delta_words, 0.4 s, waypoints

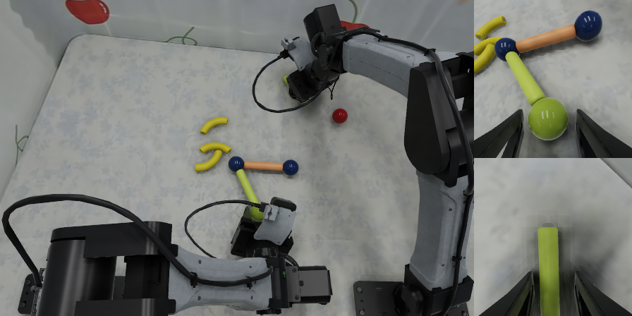R 145 682 480, -21 93 30, 83 0 56, 41. L 39 675 166, -1 57 82, 95 26 -17, 52. Camera 696, -1 92 40, 100 1 0

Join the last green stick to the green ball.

R left 1 up 4 near 1 tipaway 0 close 41 L right 1 tipaway 0 close 52
